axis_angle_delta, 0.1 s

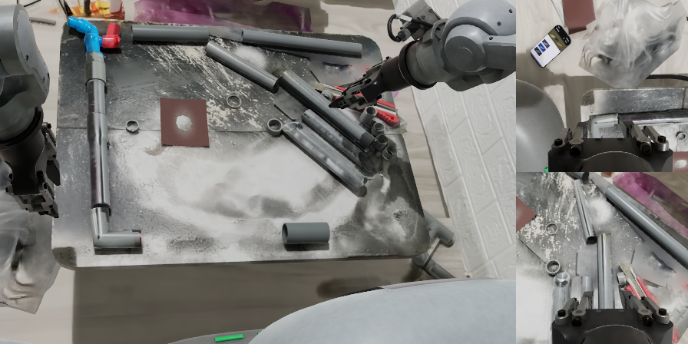R 557 -183 61, 30 28 -91, 68 -73 0, 36. L 343 267 126, 0 -20 -98, 100 0 0, 44. Camera -6 209 841, 46 -25 -85, -12 -97 22

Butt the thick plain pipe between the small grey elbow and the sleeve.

right position: 0.0 -0.4 -0.7; rotation: 0.43 0.00 0.90 0.4; gripper: 3.6
left position: 0.0 0.0 0.0; rotation: -0.56 0.75 0.37 0.1; gripper: 4.5
